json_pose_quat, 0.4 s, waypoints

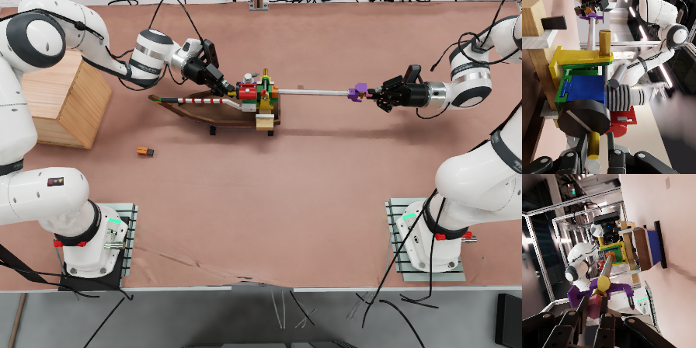R 393 -361 168, 2 100 5, -29 5 -96, 17. L 409 97 175, -61 -79 5, 3 4 100, 26. Camera -225 8 1027, 37 -1 -93, -2 -100 0
{"right": {"position": [0.393, -0.361, 0.168], "rotation": [0.718, -0.681, 0.106, 0.099], "gripper": 0.017}, "left": {"position": [0.409, 0.097, 0.175], "rotation": [0.684, 0.653, -0.224, -0.236], "gripper": 0.026}}

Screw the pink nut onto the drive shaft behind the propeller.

{"right": {"rotation": [0.722, -0.675, 0.109, 0.103], "gripper": 0.000}, "left": {"position": [0.407, 0.097, 0.172], "rotation": [0.683, 0.651, -0.235, -0.236], "gripper": 0.000}}
